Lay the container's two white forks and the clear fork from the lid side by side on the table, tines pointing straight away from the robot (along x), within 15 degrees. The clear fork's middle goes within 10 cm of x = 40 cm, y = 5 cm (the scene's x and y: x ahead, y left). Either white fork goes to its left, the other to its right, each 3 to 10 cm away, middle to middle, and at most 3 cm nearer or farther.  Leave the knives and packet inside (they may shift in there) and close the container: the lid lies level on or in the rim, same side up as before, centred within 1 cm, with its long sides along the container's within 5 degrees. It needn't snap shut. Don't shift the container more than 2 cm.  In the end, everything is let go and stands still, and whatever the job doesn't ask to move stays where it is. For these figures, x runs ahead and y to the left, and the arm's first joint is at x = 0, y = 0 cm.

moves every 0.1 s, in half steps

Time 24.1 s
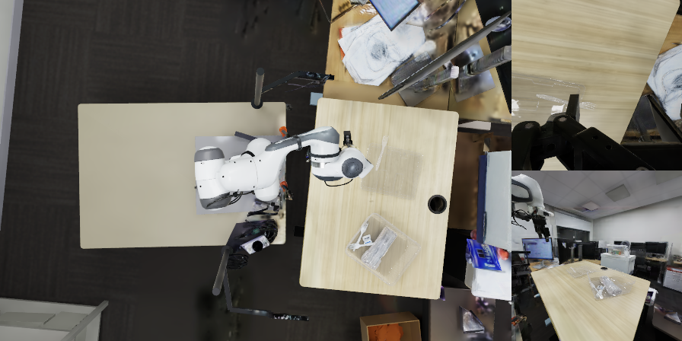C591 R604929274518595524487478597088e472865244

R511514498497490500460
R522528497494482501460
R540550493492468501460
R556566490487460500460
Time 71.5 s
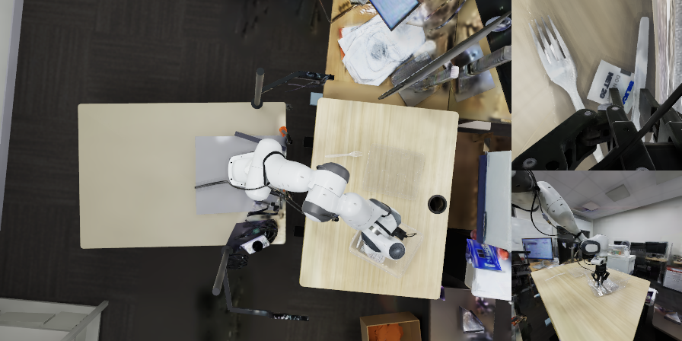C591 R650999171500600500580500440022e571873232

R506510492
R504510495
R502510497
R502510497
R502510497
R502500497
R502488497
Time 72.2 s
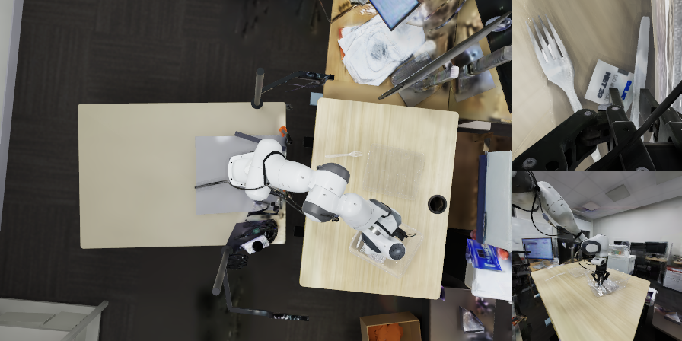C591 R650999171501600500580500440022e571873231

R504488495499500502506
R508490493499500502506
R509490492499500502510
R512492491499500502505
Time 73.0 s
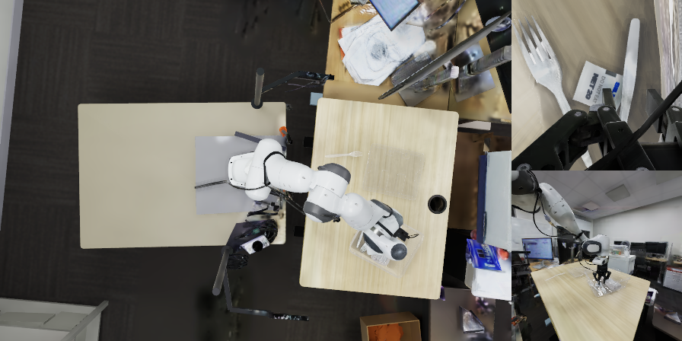C591 R653999170502600499581498441034e572875231

R523488533500502503495
R522486537502502504495
R518486536
R513486532501504506500
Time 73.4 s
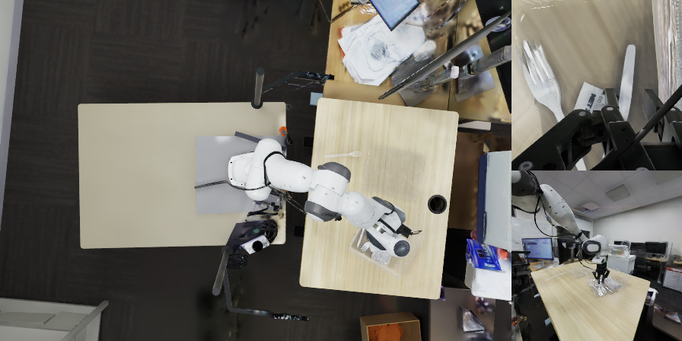C591 R657999174502600500582498442029e573875232

R506488525501506506500
R505488524501506506500
R506488522501506506500
R506486525501504506500
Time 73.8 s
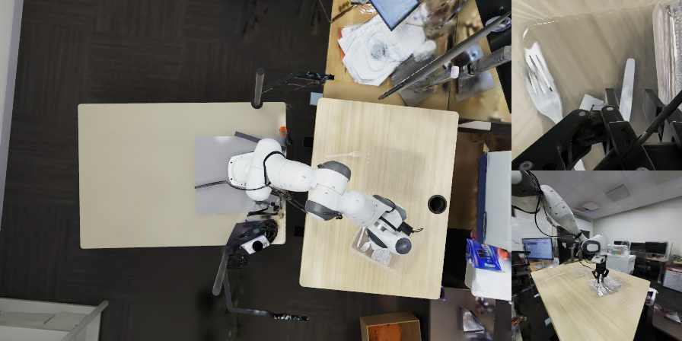C591 R658999176502600500581498442029e573875233

R506486525501504506500
R503486520501504506500
R501488516501504506500
R497488510501504506500
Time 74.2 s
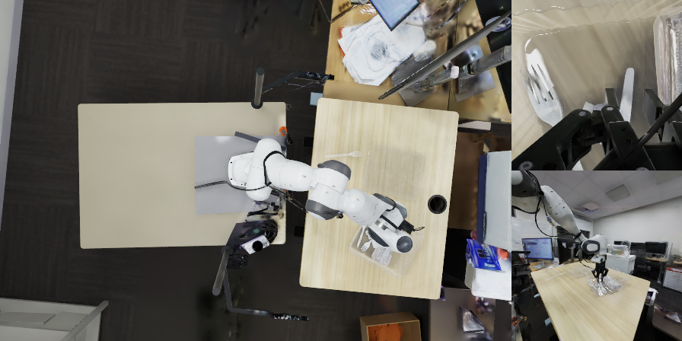C591 R659999178503600500581498442029e574875234

R497488510501504506500
R497488510501504506500
R497488510501504506500
R497488508499504504500
R495492504
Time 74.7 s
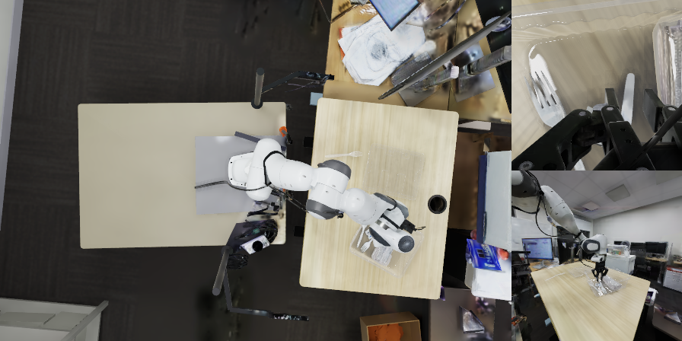C591 R660999179501600501580499441029e574875234

R493494500
R491494496
R492496497
R494496498
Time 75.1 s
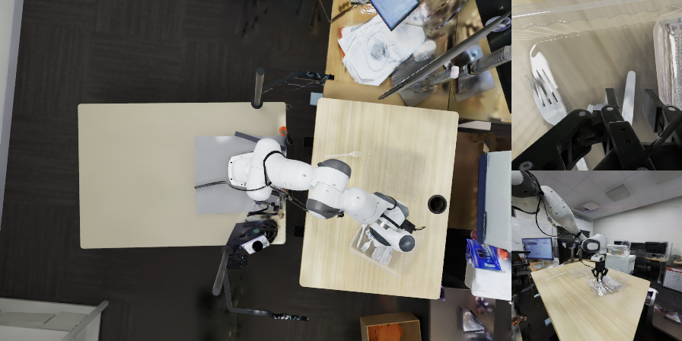C591 R659999179500600500580500440029e574875235

R496496499
R496498502
R498498503
R498500503
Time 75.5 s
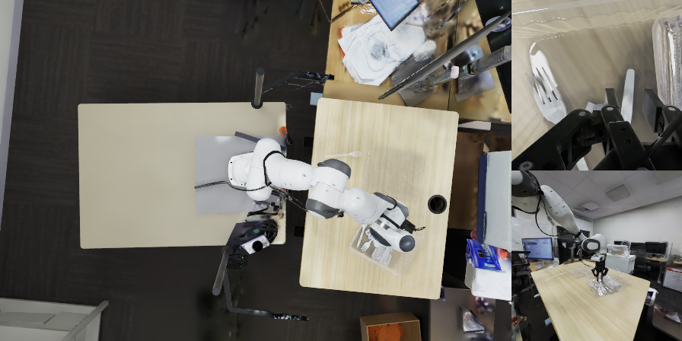C591 R659999179500600500580500440029e574875235

R498500503
R496500502
hold
hold
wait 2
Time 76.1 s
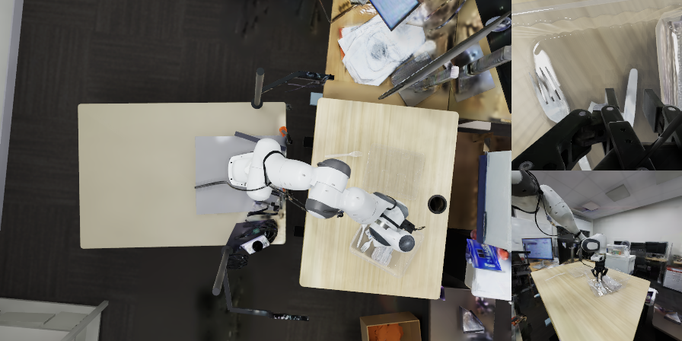C591 R658999179500600500580500440029e573874235

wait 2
R504508498500502500500
R507516498500504500500
R507516498
R508522499
R510526497
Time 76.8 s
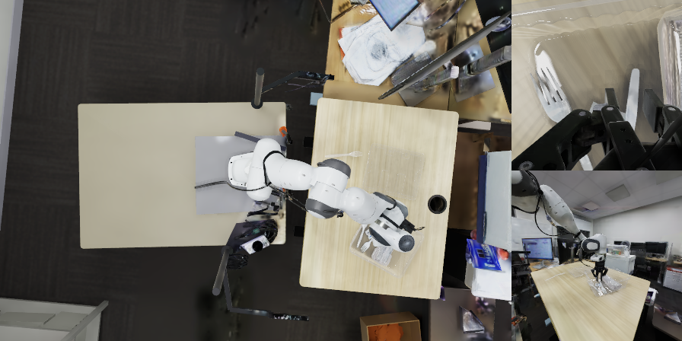C591 R658999179500600500579500439029e573874235

R510526497
R512528497
R514530495
R515526497
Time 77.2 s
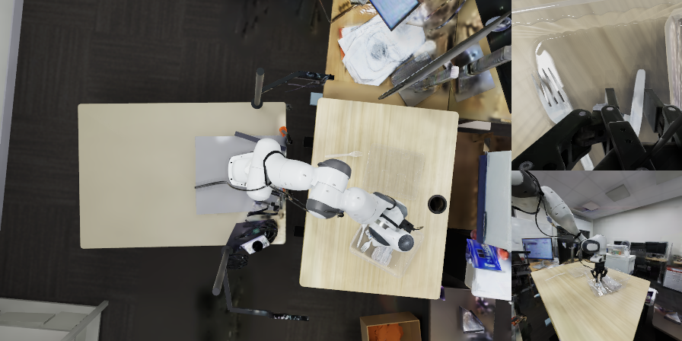C591 R657999179498600500579501439029e574875235

R516524495
R519520495
R519518495
R521518496498502496492
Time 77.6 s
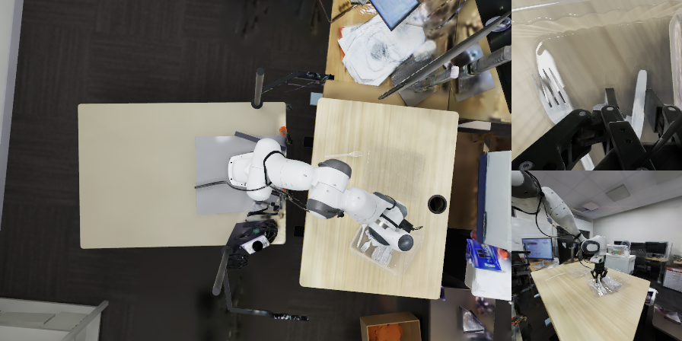C591 R657999179498600500579502439029e574875235

R521518496498502496492
R518516496500502497490
R515512497
R511512498501500498493
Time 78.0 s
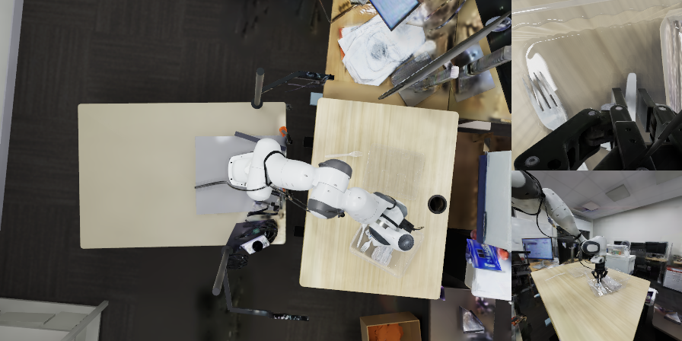C591 R659999179499600499579500439017e575876234

R507512500
R504510501501500498492
R504510501501500498495
R503510500501500498488
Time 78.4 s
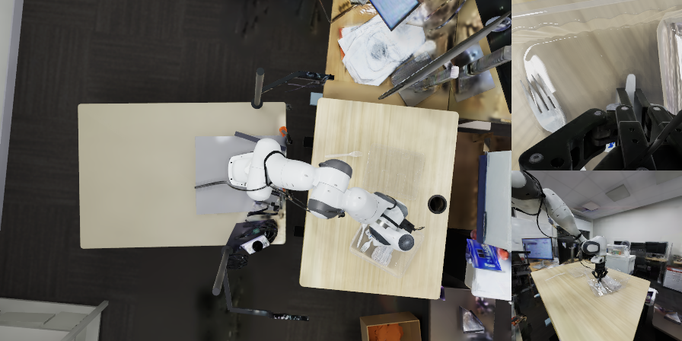C591 R659999179500600499579500439009e575876234

R502510501501500498491
R502510501501500498491
R502510501500500500491
R500510500
R500510500
R500510500
R500510500
R500510500
R500510500
R500510500
R500510500
R500510500
R500510500
R500510500
R500510500
R500510500
R502484501
R503458502
R504414505
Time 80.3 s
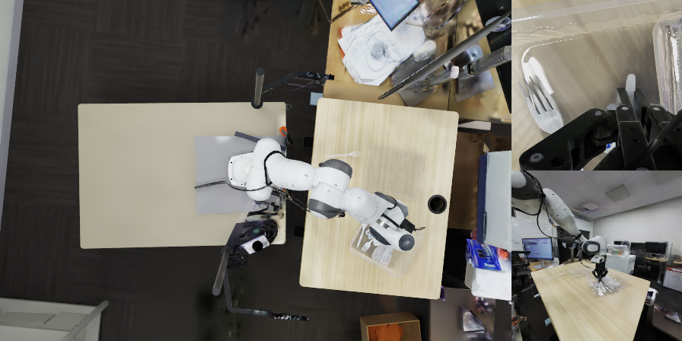C591 R661999179501600499579499438009e575876235

R502372507
R487340518502494504491
R473324525502486504491
R452360544501472506491
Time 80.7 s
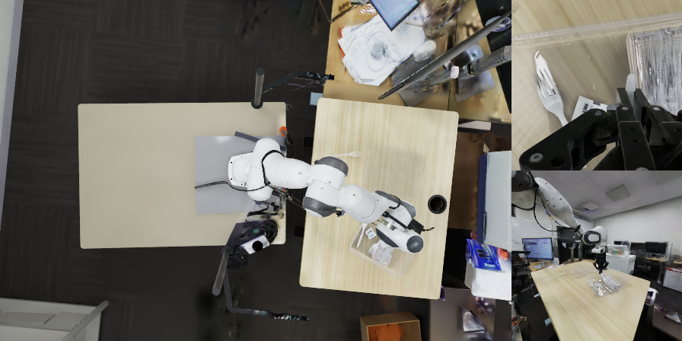C591 R664986181503600499581497441009e569870237

R434400558501460506491
R418446568500450507491
R410474572500444507491
R407486575501442506491
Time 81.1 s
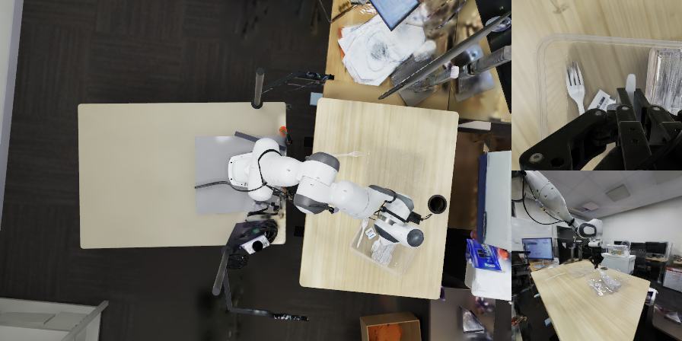C591 R658979189501600500592499460009e561863240

R411486573500440503491
R415484571500440500491
R417482570498440499491
R417482570498440499491
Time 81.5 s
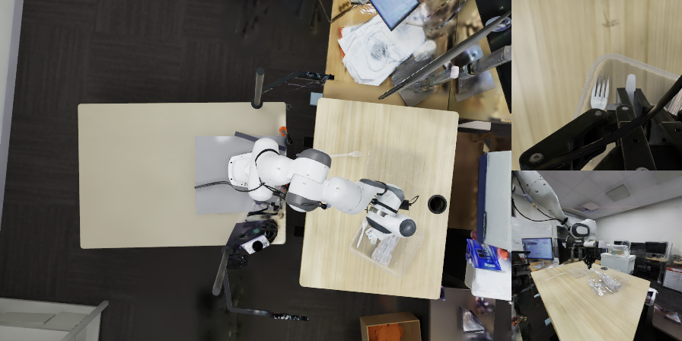C591 R650979199500600501599500487009e553859243

R418482571498438499491
R418482571498438499491
R418482571498438499491
R419484569498440499491
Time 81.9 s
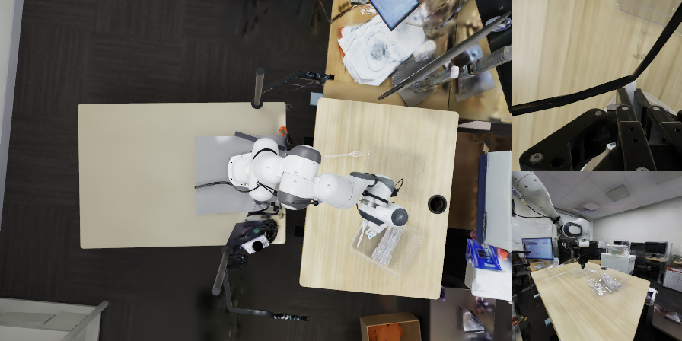C591 R642979210499600501599501515009e544855245

R419484567498440499491
R419486567497440498491
R420486565497440498491
R422486566497438498491
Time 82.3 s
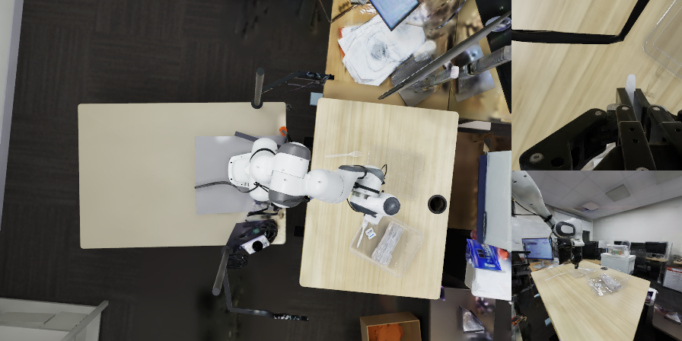C591 R634979220499600501591501542009e536853247

R422488566500438497491
R423490565500438497491
R423494562498440496491
R424500560497440498491
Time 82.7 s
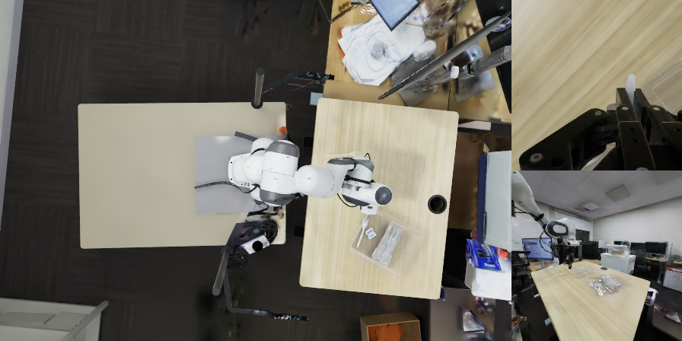C591 R626979230499600501576500565009e527851249

R425504559497438498491
R426510557498438496491
R428514555498438496491
R427520553498438496492
